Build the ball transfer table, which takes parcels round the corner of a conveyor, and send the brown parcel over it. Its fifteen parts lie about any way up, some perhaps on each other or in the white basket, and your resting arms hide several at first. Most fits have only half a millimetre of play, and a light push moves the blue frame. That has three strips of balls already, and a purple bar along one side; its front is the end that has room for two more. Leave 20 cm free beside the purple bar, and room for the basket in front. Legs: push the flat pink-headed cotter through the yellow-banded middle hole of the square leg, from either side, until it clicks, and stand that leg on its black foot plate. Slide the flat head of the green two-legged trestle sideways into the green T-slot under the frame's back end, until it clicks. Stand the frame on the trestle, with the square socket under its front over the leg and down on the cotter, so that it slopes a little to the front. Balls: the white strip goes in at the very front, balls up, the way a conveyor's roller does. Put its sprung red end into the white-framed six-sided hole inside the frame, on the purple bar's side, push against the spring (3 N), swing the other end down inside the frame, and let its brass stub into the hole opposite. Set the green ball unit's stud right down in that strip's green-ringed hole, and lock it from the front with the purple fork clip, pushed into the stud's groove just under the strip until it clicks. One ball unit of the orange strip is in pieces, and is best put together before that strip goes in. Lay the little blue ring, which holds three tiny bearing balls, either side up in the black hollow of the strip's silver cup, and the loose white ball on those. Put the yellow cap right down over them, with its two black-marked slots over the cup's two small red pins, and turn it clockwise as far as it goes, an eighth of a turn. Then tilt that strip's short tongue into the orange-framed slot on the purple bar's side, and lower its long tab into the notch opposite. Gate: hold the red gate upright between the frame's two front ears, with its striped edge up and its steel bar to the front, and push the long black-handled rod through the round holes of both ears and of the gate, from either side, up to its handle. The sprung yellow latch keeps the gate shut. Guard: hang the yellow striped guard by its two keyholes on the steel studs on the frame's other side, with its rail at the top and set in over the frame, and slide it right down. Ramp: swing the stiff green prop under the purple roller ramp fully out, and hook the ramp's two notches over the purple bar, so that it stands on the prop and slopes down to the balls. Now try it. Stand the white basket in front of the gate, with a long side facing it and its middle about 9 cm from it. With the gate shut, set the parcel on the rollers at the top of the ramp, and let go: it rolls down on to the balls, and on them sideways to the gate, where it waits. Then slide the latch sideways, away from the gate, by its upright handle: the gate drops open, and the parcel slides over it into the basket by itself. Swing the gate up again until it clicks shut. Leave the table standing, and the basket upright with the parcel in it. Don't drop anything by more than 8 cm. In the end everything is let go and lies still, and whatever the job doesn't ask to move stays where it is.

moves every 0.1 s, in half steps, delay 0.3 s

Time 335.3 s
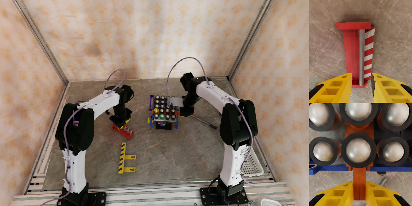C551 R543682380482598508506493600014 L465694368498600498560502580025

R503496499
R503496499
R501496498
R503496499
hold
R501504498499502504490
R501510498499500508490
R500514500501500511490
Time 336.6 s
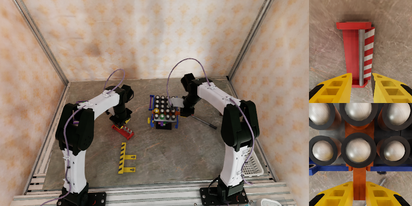C551 R543682380481598510505491599014 L465694368498600498560502580025

R501508498496500507490
R501508498496502505490
R501506498
R501506498
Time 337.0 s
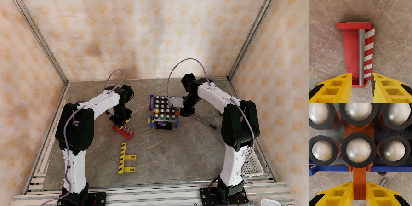C551 R543683380480597509505492600014 L465694368498600498560502580025

R501504498
hold
hold
hold
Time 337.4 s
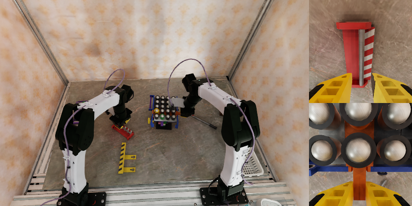C551 R543683380478597509506492600014 L465694368498600498560502580025

hold
R500508500499500504490
R500514500499500508490
R499516502499498510490
R499510502500498506490
R499504502
R497504501
hold
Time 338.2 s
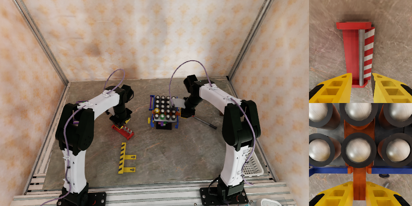C551 R543685380474596508506493600014 L465694368498600498560502580025

hold
hold
hold
R497502501502500501517 L512492475504514501520
R498502499502500501517 L525484449505528504520
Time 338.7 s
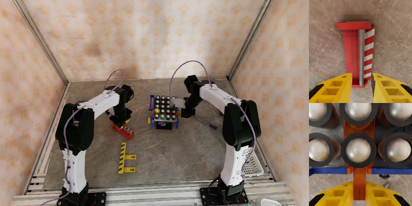C551 R543685380473596508506493600014 L465694368498600498560502580025

R498500499500500500515 L525480447508528502510
R500492494 L534464446516538501500
R502482492 L530460446520542502500
R502482494 L520468458518534504500
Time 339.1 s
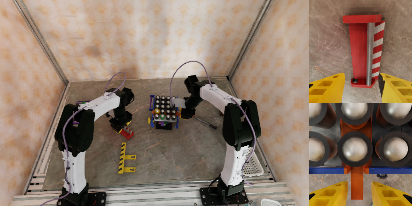C551 R543685381473596509506492599029 L465696362497600495563506577044

R504470495 L516472455520538504500
R506458494 L512478449522542505500
R506458494 L505482458519534506500
R509444490 L510478455522540505500
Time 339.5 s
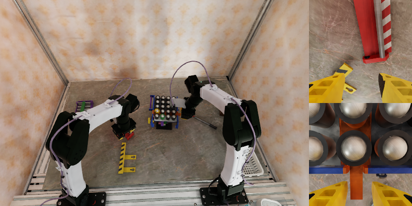C551 R544685381473596509507492599030 L470692352497600499576503565044

R513432485 L506482454524542503500
R511436487 L500488462522534505500
R506448487 L501488458522538505500
R501466484 L499492458524542503500
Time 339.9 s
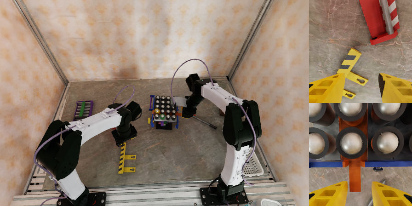C551 R545682381473596509507493599030 L471691340496600505588501548044

R499476485 L496496465520534504500
R500476487 L496494467522534503500
R499476489 L495496477522532503500
R498478493 L491502470522534505500
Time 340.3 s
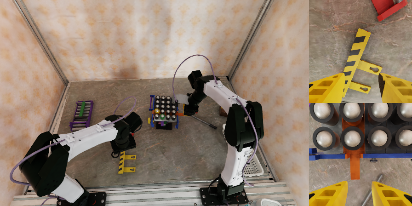C551 R546678381473596510508492599030 L471691329496599510595501531044

R497482495 L497496484518526502500
R497490497 L498496493518522502500
R497498497 L499498497519520500500
L497500495516520501500
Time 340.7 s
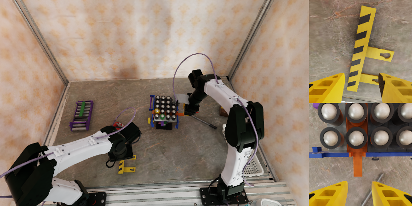C551 R546676380473596509507493599030 L469692323496599514598502519044

L497498497516518501500
L498496499517516499500
L497496497517516499500
L499496497515516499500
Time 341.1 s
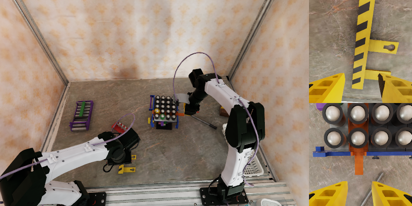C551 R546675380473596509507493600030 L468693319497599517599502510044

L499496502515514500500
L502496507515512500500
L503494511515508500500
L504492514513506498500
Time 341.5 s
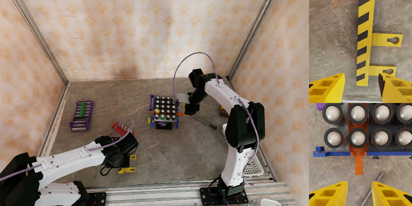C551 R546675380473596509507493600030 L467694316497598519600502504044

L504492514513504498500
L504492514513504498500
L504492514513504498500
L503494511511504499500
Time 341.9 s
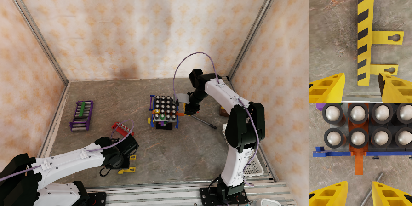C551 R546675380473596509507493600030 L467694316497598519600502502044

L502496507506504500500
L501500504
hold
hold
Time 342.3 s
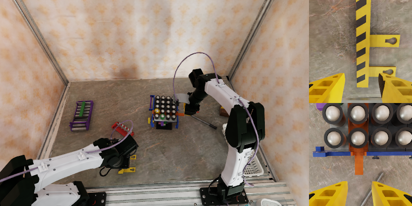C551 R546675380473596509507493600030 L467693317498597524600502501044

hold
hold
L501516503501498498500
L500530506
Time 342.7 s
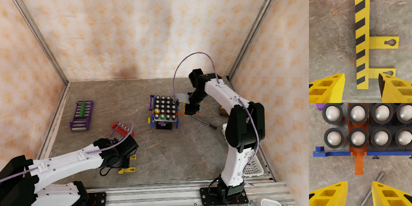C551 R546675380473596509507493600030 L467693318498597525600502500044

L501538511499498496500
L503528511
L506524513
L507524511
L504526508
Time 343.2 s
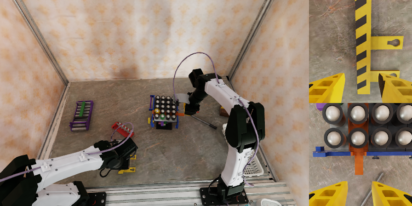C551 R546675380473596509507493600030 L467697318499597525600501500044

L502528507
L503526505
L505526506
L503524505
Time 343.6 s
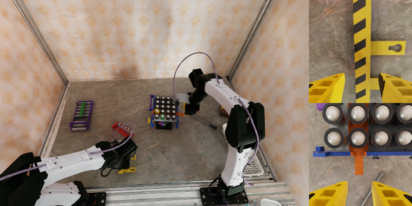C551 R546675380473596509507493600030 L467700319500596526600500500044

L503518503
L502512501
L502510501
L501510498
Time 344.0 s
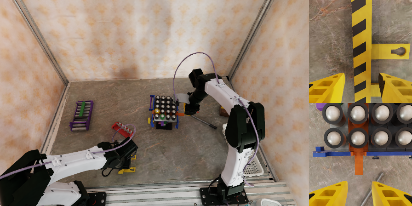C551 R546675380473596509507493600030 L467702320500596527600500500044

L499510497
L499508496
L501506496
L501502496
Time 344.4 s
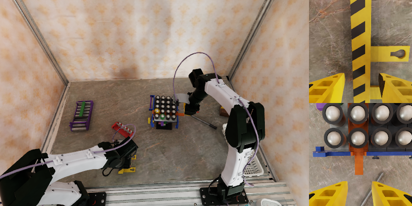C551 R546675380473596509507493600030 L467703321500596527600500500044

hold
hold
L501500498500500500460
L500500500500500500460
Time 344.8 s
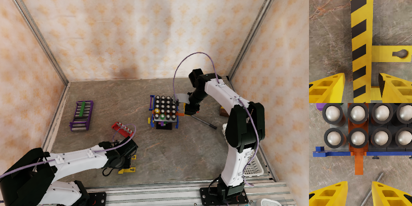C551 R546675380473596509507493600030 L467704321500597525600500500044

L498500499500500500478
L500500500500500500481
L500500500500500500481
L500500500500500500481
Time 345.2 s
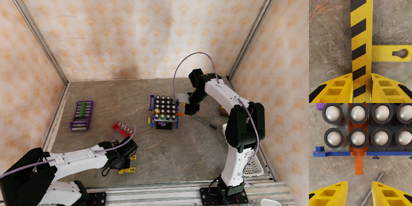C551 R546675380473596509507493600030 L468704320500597525600499500020

L498486499
L498470499
L500440500
L501410503
L506418506
L502446501
L492478493
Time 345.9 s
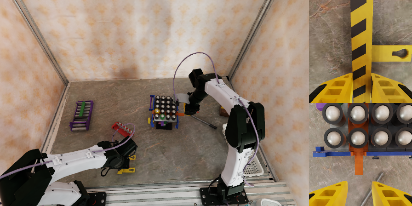C551 R546675380473596509507493600030 L467701320500597524600500500020

L492486493
L498484499
L500484500
L503484503
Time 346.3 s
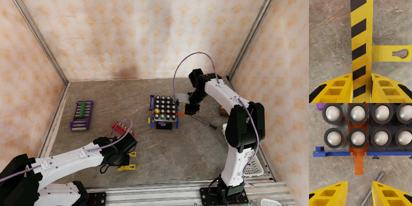C551 R546675380473596509507493600030 L468695321501597525600499500020

L505484506
L505488504
L501494503
hold
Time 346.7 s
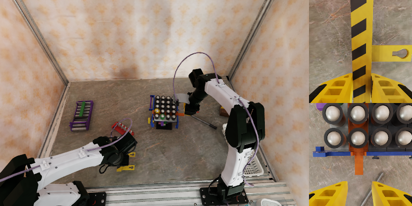C551 R546675380473596509507493600030 L467693320500597524600499500020

hold
hold
L501496511510512501490
L500490519518524504490
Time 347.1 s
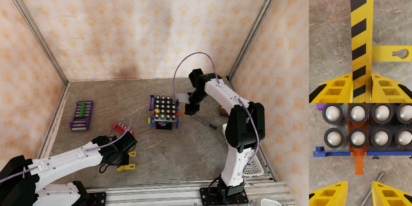C551 R546675380473596509507493600030 L468692320501597525600499500020

L500486527526534504490
L496488532532538506490
L495492536536540507490
L495494541536540507490
L499492544537542508490
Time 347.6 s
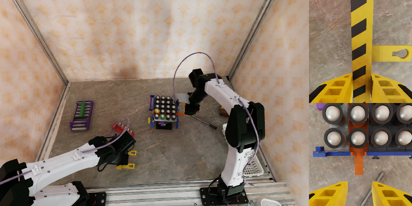C551 R546675380473596509507493600030 L468690322505595530599499489020

L502490547538542506490
L504488545540544506490
L506486546541544505490
L510482547541544505490
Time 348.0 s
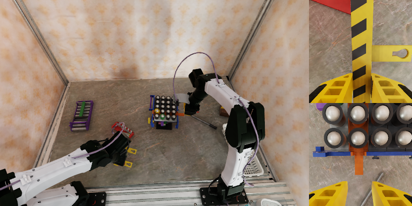C551 R546675380473596509507493600030 L467688326511590542595503470020

L513482546539544502490
R479480500497504503500 L516482541535542501490
R459458497495510509500 L521484534532540498490
R439438500492514512500 L524484531530538497490
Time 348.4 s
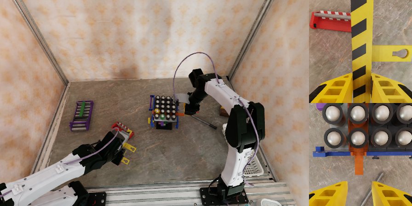C551 R546675380473596509507493600030 L466685331518582554586513451020

R449458490488512511500 L524488524523530495490
R447468477479514512500 L522488524523528495490
R446474466473520512500 L521486526525530495490
R434462469472522514500 L519486525527532496490
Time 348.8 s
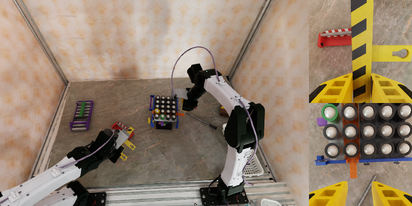C551 R540665383468594514510489599030 L465683335525576559577521440020

R422456462472524516500 L521484528529534495490
R419458457467524517500 L523480528529536495490
R426468455465526516500 L523480526529536495490
R425476451464526516500 L525476527532538493490
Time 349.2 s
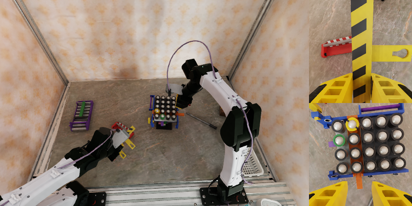C551 R532660381464593511517495598030 L465682337531573561570526434020

R425480447462528515500 L525478527533540494490
R429484452464524514500 L524478524531538495490
R425486451462524513490 L526478523531540495490
R424490448460526514490 L528478524531542495490
